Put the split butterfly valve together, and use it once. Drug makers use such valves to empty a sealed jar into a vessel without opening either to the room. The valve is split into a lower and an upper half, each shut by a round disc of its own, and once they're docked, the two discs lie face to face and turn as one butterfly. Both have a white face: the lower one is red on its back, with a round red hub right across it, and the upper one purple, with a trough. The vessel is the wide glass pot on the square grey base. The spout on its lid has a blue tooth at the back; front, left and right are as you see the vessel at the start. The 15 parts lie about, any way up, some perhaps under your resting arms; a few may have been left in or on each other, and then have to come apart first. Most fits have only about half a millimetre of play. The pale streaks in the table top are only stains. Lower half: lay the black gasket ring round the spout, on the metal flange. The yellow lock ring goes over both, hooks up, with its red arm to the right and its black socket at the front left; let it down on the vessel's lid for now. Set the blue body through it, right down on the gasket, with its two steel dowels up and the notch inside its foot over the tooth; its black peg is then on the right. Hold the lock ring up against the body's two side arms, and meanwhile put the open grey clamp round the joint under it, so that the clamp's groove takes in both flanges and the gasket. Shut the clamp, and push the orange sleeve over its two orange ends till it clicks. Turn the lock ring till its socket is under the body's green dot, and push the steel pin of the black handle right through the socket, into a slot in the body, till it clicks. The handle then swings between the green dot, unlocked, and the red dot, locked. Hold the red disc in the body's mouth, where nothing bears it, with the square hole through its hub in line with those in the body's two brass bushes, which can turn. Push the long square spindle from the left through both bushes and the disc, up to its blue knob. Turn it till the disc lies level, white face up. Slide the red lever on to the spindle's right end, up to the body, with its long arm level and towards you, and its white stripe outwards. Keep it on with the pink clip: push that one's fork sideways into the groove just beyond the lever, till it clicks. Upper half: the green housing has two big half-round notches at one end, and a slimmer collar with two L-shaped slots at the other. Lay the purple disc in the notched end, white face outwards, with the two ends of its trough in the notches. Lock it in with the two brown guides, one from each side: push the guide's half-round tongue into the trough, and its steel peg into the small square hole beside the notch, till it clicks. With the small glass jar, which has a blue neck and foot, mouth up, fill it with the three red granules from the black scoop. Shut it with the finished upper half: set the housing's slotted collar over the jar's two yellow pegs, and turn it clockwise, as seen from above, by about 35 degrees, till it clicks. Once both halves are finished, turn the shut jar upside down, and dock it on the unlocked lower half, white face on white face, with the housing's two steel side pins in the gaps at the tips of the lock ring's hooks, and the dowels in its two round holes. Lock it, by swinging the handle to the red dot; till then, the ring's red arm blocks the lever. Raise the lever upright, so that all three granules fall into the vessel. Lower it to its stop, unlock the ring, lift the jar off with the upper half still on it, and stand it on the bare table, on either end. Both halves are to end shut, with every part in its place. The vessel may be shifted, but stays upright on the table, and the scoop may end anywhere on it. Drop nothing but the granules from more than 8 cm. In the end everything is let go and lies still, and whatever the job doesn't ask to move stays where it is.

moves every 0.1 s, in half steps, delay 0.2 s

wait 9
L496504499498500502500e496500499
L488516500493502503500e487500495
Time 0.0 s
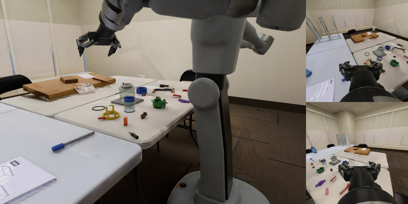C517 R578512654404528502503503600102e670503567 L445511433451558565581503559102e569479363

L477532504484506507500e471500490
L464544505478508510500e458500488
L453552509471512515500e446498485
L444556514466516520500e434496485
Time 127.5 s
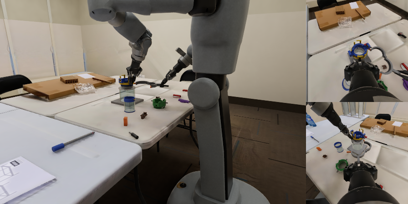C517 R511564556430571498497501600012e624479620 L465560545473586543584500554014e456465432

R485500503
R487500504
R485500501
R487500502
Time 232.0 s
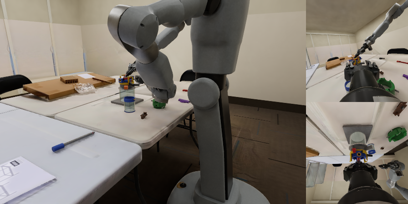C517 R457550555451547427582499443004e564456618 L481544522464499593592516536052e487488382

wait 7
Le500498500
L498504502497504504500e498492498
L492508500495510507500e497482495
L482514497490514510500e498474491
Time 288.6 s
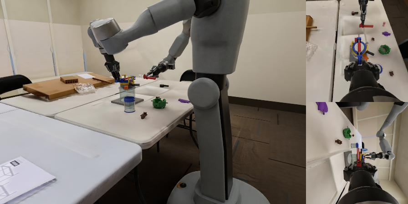C517 R488558585443523421483403483019e574462622 L448554542523593529582497443018e462494438

R458492477485496513490 L499504496
R467496483488498510490 L501504496
R474500485493498507490e493536493 L501504496
R481500484495498505490e503530496 L499504496
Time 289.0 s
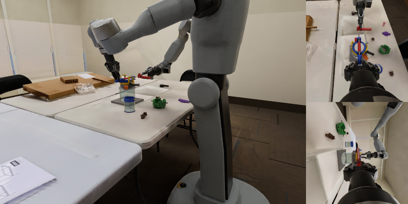C517 R480555580442508419494400494019e567471619 L448554542523593529582497443018e462494438

R482496488495500505490 L499504496
R487500491 L501504496
R488500489497500504490 L501504496
R488498489 L499504496
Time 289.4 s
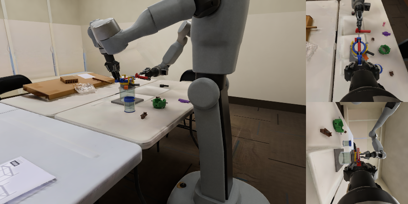C517 R476555578443503418497400498019e566477617 L448554542523593529582497443018e462494438

R488498488497498504490 L499504496
R490498490e505522497 L501504496
R495502493e510518500 L501504496
L499504496
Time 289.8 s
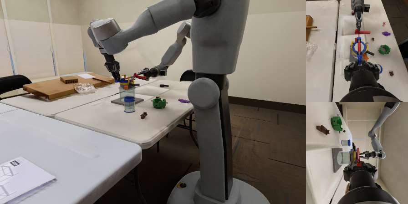C517 R473554575443501418499400499019e565478617 L448554542523593529582497443018e462494438

L499504496
L501504496
L501504496
L499504496
L499504496
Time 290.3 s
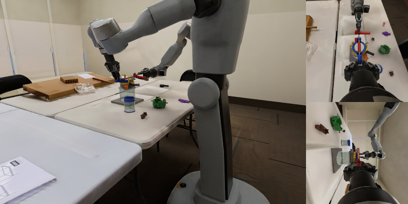C517 R473554575443500418500400500020e566480617 L448554542523593529582497443018e462494438

L501504496
L501504496
L499504496
L499504496
L501504496
L501504496
L499504496
L499504496
L501504496
L501504496
L501504496
L499504496
L499504496
R498500502496500497490 L501502496
R496500501494498497490 L500502498
R496500499 L498502498
L499502496
R495498493 L501502496
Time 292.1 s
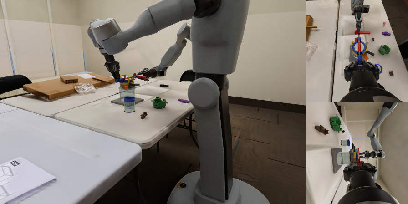C517 R473554575444500417498400502020e565481616 L448554542524593529582497443018e462494438

R492498488e510504502 L500502498
R494498489e512506502 L498502498
R497496495 L498502498
R498500498 L500502498
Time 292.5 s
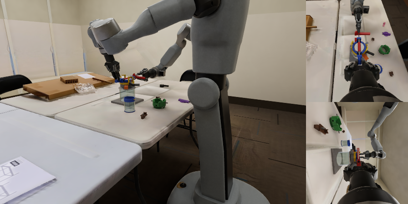C517 R472554574444500417498400502020e565482616 L448554542524593529582497443018e462494438

R497500495 L501502496
R495500493 L499502496
R496500491 L498502498
R496498491
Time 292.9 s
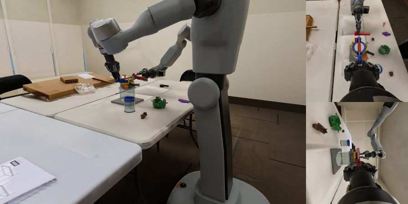C517 R471554574444500417498400502020e566482616 L448555542524593529582497443018e462494438

R495498493
R495498493
R496500491
R496500491
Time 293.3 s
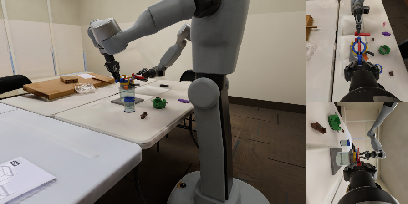C517 R471554573444499417498400502020e566482616 L448555542524593529582497444018e462494438

R496500491e508504502
R496500491e508504502
R496498491
R492500488
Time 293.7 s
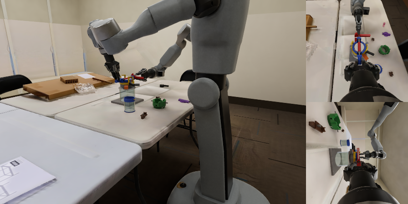C517 R470554571444499417498400502020e566483616 L448555542524593529583496444018e462494438

R494500489
R494500487
R492498486
R492498486
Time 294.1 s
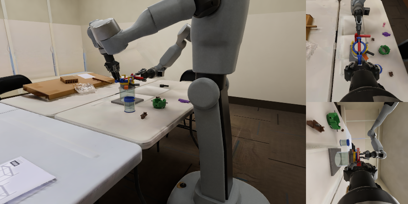C517 R469554571444499417498400502020e566483616 L448555542524593529583496444018e462494438

R494498487
R496498489
R498498491
R497498493
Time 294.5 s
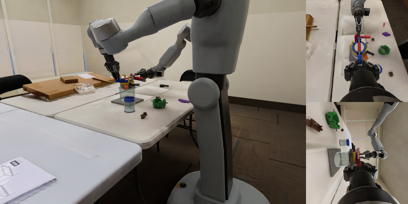C517 R468554569443499418498400502020e566483616 L448555542524593529583496444018e462494438

R498498491
R497498493
R499498494
R499498494
R497498493
R497498493
R499498494
R501498494
R501498496
R501498496
R501498496
R501498496
R501498496
R501498496
R501498496
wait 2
R500498498500500500521
R500498498500500500521
R500500498500500500518
R500504498500500498505
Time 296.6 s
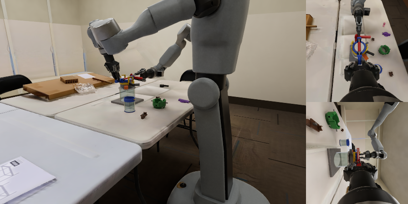C517 R468554569444499417498400502028e566483616 L448555542524593529583496444018e462494438

R500504502
R499500504
R499500506
R499500506
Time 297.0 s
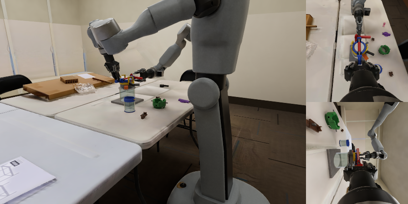C517 R468554568444500417498400502039e566483616 L448555542524593529583496444018e462494438

R499500506
R499500506
R499500506
R499500506
R499500506
R499500506
R499500504
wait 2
R510500520
R521500537500502502500
R539506552498506498500
R551512553498506491500
R545510539498504491500
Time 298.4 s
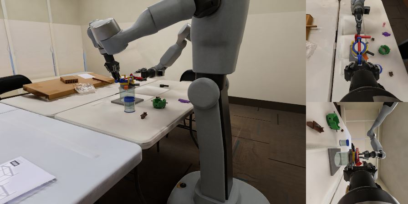C517 R471553573443499418498400503039e568482617 L448555542524593529583496444018e462494438

R549510520495512483500
R562512508493518474500
R577514503490520469500
R576512498490520469500
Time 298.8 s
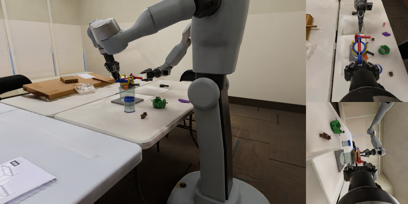C517 R480556580437504422488401505039e577479620 L448555542524593529583496444018e462494438

R574510496490520469500
R574510498489520471500e559446510
R574510498489518471500e552448506
R574516498490518469500
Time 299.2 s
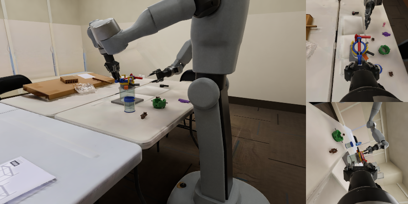C517 R495560582428515433467407515039e595470625 L448555542524593529583496444018e462494438

R573514502490520469500
R573512500490520469500
R569510501491522472500
R569510501491522472500e572464486
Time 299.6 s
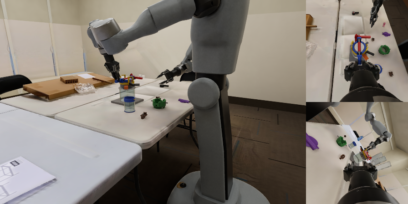C517 R510564583423528442450418527039e608461625 L448555542524593529583496444018e462494438

R569510501490520469500e575468480
R569512501492520470500
R567512503491522472500
R567510503491522474500
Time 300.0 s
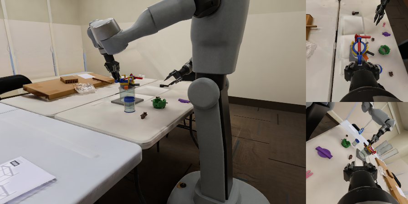C517 R525567584423542452438433540039e623454622 L448555542524593529583496444018e462494438

R562508506491522474500
R560522508485514475500e367412535
R551532492490498478500e426466516
R523518496498500491500
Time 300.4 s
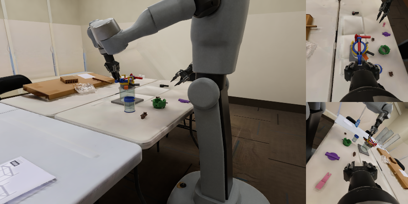C517 R537569586425552460435448555039e628446619 L448555542524593529583496444018e462494438

hold
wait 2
R501504496e504504501
R499510485498500498500e516516499
R496520471497500495500e533532496
